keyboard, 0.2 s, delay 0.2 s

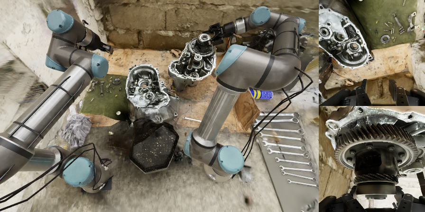R 246 698 827, -91 42 4, -4 1 -100, 75. L -274 623 662, 21 85 48, -92 0 40, 46. Camera 986, -1 88 48, 100 2 0

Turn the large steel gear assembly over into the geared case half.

R> f1 x41 L> x1
